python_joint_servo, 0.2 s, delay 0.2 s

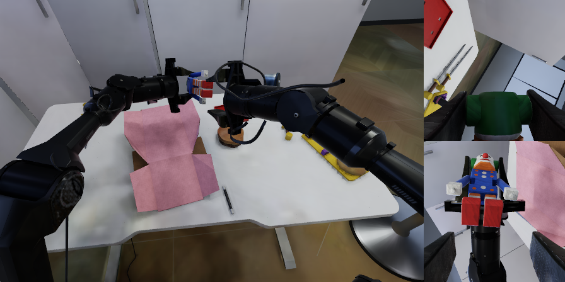R joints 28 81 -76 18 24 88, 381 -43 303, 73 54 -42, -49 -1 -87, 63. L joints -14 118 -107 -74 39 -33, 536 8 231, 57 -75 -32, 49 0 87, 50. Camera -15 -10 607, 65 -5 -76, -7 -100 0
right.servo_j([0.489, 1.419, -1.329, 0.307, 0.427, 1.536])
right.gripper.move(0.063)
left.servo_j([-0.253, 2.064, -1.861, -1.290, 0.682, -0.584])
left.gripper.move(0.050)

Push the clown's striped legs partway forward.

right.servo_j([0.550, 1.452, -1.309, 0.237, 0.321, 1.673])
right.gripper.move(0.064)
left.servo_j([-0.253, 2.065, -1.861, -1.292, 0.682, -0.585])
left.gripper.move(0.007)
